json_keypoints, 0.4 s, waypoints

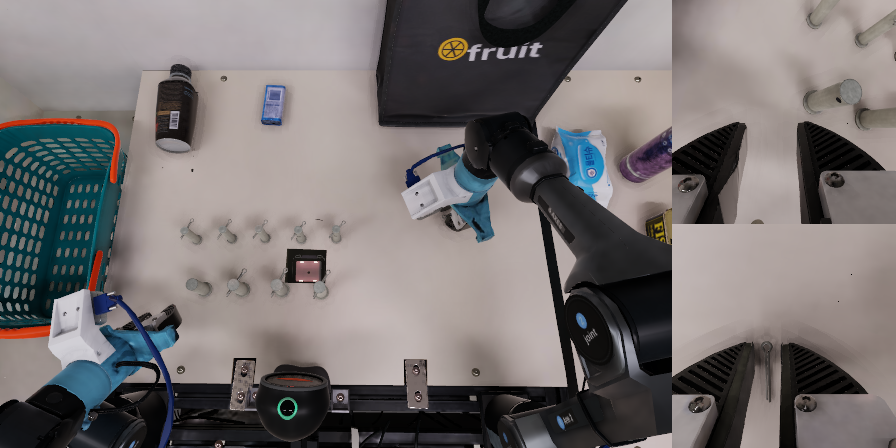R 334 -217 14, -5 -2 -100, 94 33 -6, 17. L 145 257 61, 54 -10 -84, 25 -93 27, 32. Camera 107 -24 691, 29 1 -96, 1 -100 -1
{"right": {"points": [340.0, -215.2, 134.0, 316.3, -223.4, 15.2, 351.2, -211.1, 13.1]}, "left": {"points": [80.2, 268.2, 162.0, 151.1, 232.2, 68.4, 138.0, 280.9, 54.3]}}

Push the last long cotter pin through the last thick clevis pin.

{"right": {"points": [340.3, -213.4, 129.5, 314.1, -221.8, 11.2, 350.0, -209.1, 8.5]}, "left": {"points": [80.2, 268.4, 162.1, 151.2, 231.9, 68.5, 137.8, 281.3, 54.3]}}
